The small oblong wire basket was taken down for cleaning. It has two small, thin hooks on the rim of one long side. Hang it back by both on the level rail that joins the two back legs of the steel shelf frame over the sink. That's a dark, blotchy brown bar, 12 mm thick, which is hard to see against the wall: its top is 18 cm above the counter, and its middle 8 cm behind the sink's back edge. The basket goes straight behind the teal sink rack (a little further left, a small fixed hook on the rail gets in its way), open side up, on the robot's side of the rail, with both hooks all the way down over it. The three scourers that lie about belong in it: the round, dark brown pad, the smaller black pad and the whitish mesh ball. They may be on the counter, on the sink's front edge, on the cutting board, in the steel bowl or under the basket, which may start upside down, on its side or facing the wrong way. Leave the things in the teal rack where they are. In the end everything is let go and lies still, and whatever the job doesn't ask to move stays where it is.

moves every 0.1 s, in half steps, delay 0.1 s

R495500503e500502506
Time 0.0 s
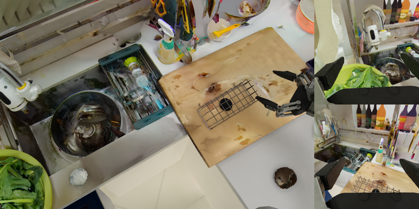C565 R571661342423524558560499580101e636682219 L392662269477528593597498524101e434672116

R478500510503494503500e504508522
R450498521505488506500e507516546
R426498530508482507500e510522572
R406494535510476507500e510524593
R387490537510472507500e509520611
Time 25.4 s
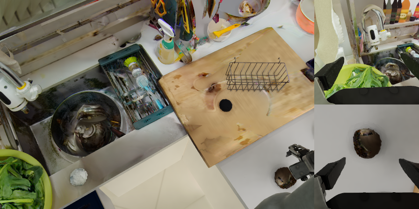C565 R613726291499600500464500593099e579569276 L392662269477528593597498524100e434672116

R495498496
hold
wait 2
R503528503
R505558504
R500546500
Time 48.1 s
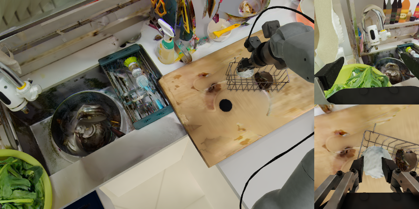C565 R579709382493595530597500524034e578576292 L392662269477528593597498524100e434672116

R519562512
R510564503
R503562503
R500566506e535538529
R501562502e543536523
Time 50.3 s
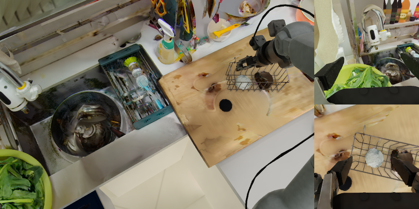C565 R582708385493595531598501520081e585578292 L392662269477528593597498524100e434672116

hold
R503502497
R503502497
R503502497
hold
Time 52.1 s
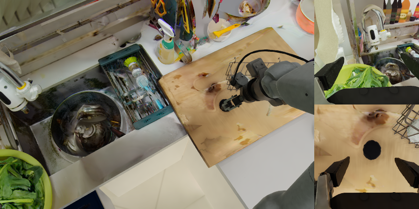C565 R567719353486596523586500551087e579572285 L392662269477528593597498524100e434672116

hold
R497526510
R494556519
R495548511
R495536509
R493538515
R493538510
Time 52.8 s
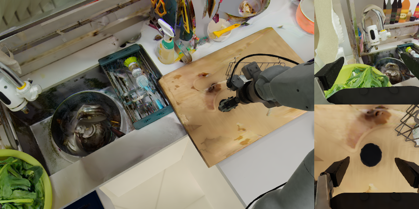C565 R566730356486596524586500550087e579577292 L392662269477528593597498524100e434672116

R494526507
R496510507500498500460
R497504503500498500460
R499502504500500500460
R499502502500500500460
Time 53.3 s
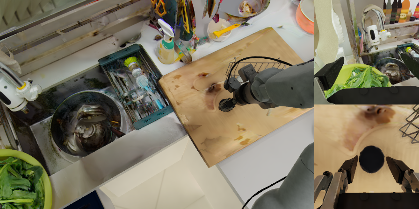C565 R565733357486596523586500551052e580580296 L392662269477528593597498524100e434672116

R499500502500500500460
R499500502500500500462
R499500502500500500462
R500500500500500500462
R500474500
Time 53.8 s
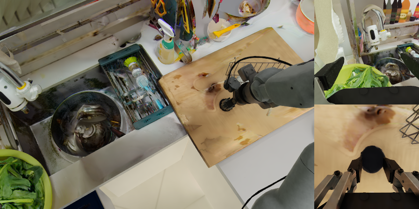C565 R565733357486596523586500551039e579579295 L392662269477528593597498524100e434672116

R500446500
R499428502
R500428500
R501458498
R502484501
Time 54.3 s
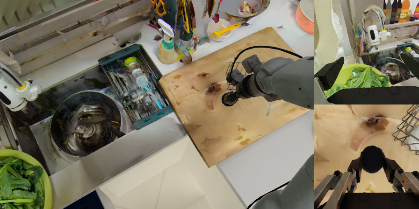C565 R565720358486596523586500551039e578574288 L392662269477528593597498524100e434672116

R503500497
R501500496
R501500496
R501500496
hold
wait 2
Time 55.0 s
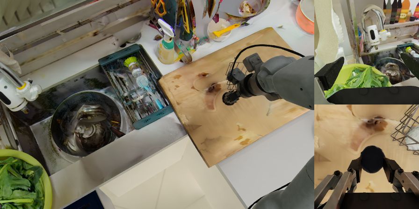C565 R565719357486596523586500551039e578572285 L392662269477528593597498524100e434672116

hold
R508456509500502500490
R516414515500506500490
R536422546506512500490
R549460559506516500490
R554482556504518501490
R554488558504518501490
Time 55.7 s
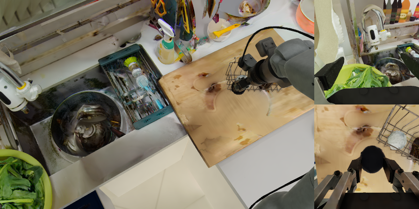C565 R573706365488596526591500542039e577570281 L392662269477528593597498524100e434672116

R555494560504518501490e494516534
R558498559504518501490e490518539
R540498539502510499490
R539504539502510499490
R544510547502514501490
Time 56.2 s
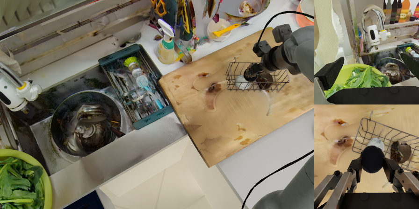C565 R584706376491595529595500531039e578574288 L392662269477528593597498524100e434672116

R556512556502518501490
R543534544502514501490e505532545
R529558529502508499490e507536548
R519562512
R506562508
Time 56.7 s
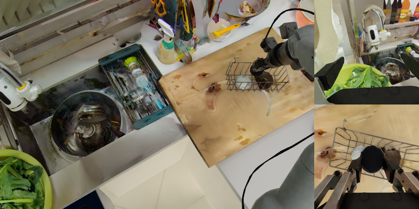C565 R593716384494595530598500521039e580581297 L392662269477528593597498524100e434672116

R500566508
R499564502
R500544500e529524515
R499526504e532516505
R496512505501502502515
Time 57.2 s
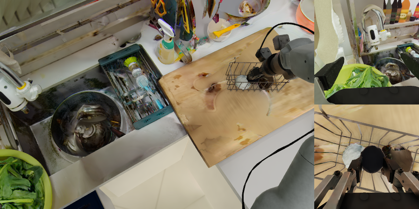C565 R594728384494595530598499521039e584587303 L392662269477528593597498524100e434672116

R496502505501502502515
R498498506502500501513
R499500504502500501505
hold
hold
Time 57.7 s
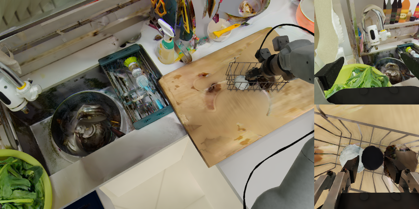C565 R593728385494595531598500520052e586587303 L392662269477528593597498524100e434672116

hold
R499472502
R499446502
R501428502
R501428502
R504430501
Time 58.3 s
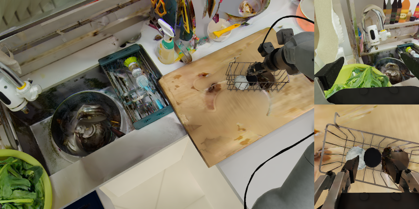C565 R593718385493595531598501520053e585583298 L392662269477528593597498524100e434672116

R504430501
R505454504
R505480506
R504498499
R504500499
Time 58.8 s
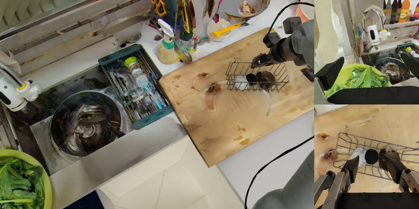C565 R593708385493595531598500520053e583578292 L392662269477528593597498524100e434672116

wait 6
R477504499512506502495
R452510498527512502495
R434516484530512505491
R429520479528512504493e539494468
R437518481526512504490e557506475
R434516482522508509493
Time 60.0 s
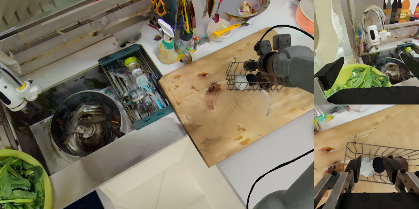C565 R582709386498583556600497508042e586576287 L392662269477528593597498524100e434672116

R448512485517506507500
R470510489510504503500e547520495
R475508493508504502494e560526495
R472504496509504505494
R470502495510502503500
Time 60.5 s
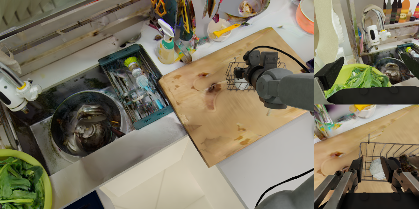C565 R576711385499576564600499503035e596580286 L392662269477528593597498524100e434672116

R476506495508502502500e541526502
R481508492506502502500e550530500
R480502496505502504500
R480498498506502502500
R482502497506502502500e528522504
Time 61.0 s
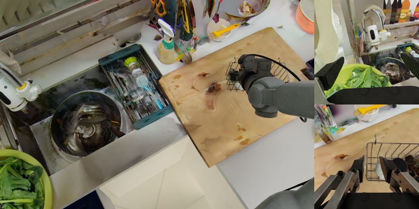C565 R572711385501571570600499500032e603585287 L392662269477528593597498524100e434672116

R485506493504502501500e534526504
R489502497
R490496499
R494498498
R494498498
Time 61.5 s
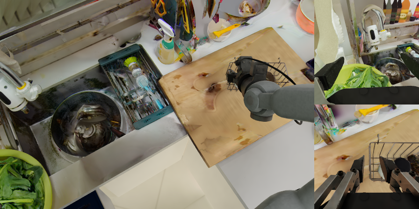C565 R570712384501571571600499499032e607588288 L392662269477528593597498524100e434672116

R496498499
hold
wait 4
R498524512
R497546524
R501552525
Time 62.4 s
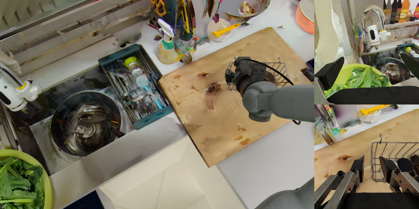C565 R569717386500570571600500499032e607591291 L392662269477528593597498524100e434672116

R504542522e515542534
R504528516e517534520
R503520511
R502508507502500501468
R503502503502500501468
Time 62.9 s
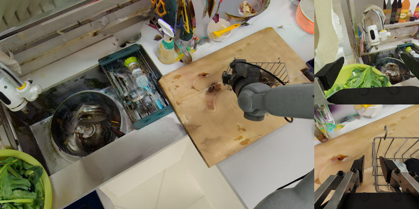C565 R569723389500570571600500499027e609597297 L392662269477528593597498524100e434672116

R502500501500500500478
hold
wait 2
R502456501
R502410501
R500422508
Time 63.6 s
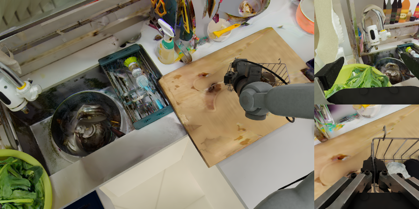C565 R570716388500571570600500499005e610595294 L392662269477528593597498524100e434672116

R500466508
hold
hold
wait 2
R471496493500496500496
R442494485500492500496
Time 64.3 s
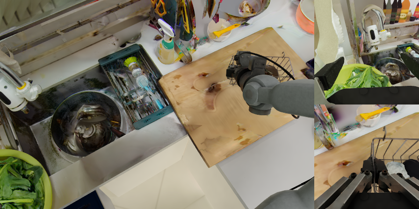C565 R569712389500570571600500499005e609591290 L392662269477528593597498524100e434672116

R422492481502488501496
R451492490502492501496e504510507
R452492488500492500496e507512506
R438492485500492500496
R420490482502488501496
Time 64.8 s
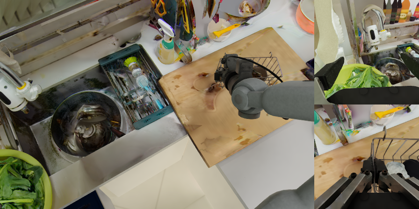C565 R556711385496570571600500506005e609592292 L392662269477528593597498524100e434672116

R450494487502492501496
R452492488500494500496
R441492487500492500496e495510517
R422488483502488501496e491512522
R450494487502492501496
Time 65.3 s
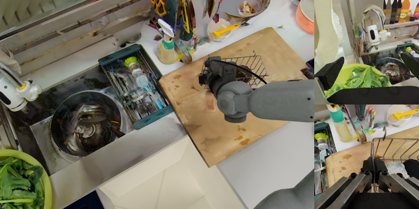C565 R541709382490570571599500513005e605593295 L392662269477528593597498524100e434672116

R450494487500492500496
R439492486500492500496
R422488483502488501496
R452494488502492501496e493512517
R452494488500492500496e494514519
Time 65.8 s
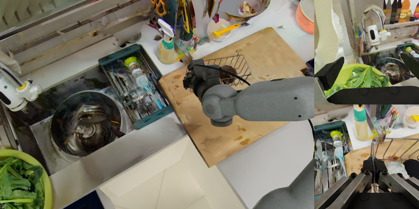C565 R527708378485570570598500521005e601593300 L392662269477528593597498524100e434672116

R440494484500492500496
R422488483502488501496
R450492491502492501496
R452492492502494501496e486510519
R440490490502492501496e479512523
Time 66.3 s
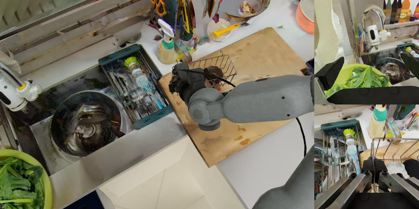C565 R513707374481570569596500527005e595594305 L392662269477528593597498524100e434672116

R421488485502488501496
R452492492500494500496
R452492492502494501496
R441490489502492501496e475512522
R424488483502488501496e469514526
